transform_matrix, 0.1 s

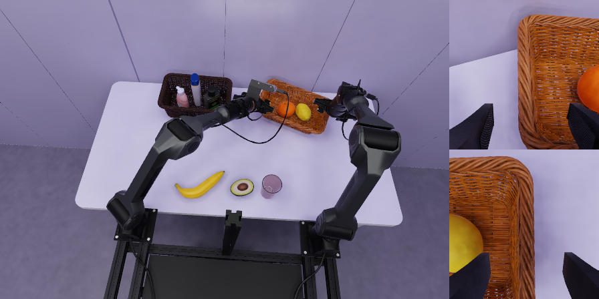R 460 -374 108, 37 -9 -92, -37 -93 -6, 62. L 508 -91 96, 69 -32 -65, -37 -93 6, 66. Camera -185 19 953, 47 1 -88, 7 -100 2
right matrix: 0.851 -0.371 0.373 0.460 -0.363 -0.927 -0.093 -0.374 0.381 -0.056 -0.923 0.108; gripper: 0.062
left matrix: 0.620 -0.372 0.691 0.508 -0.198 -0.926 -0.321 -0.091 0.759 0.062 -0.648 0.096; gripper: 0.066

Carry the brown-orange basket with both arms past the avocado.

right matrix: 0.843 -0.371 0.390 0.485 -0.364 -0.927 -0.094 -0.380 0.396 -0.063 -0.916 0.071
left matrix: 0.627 -0.372 0.684 0.540 -0.210 -0.927 -0.312 -0.102 0.750 0.052 -0.659 0.069; gripper: 0.065
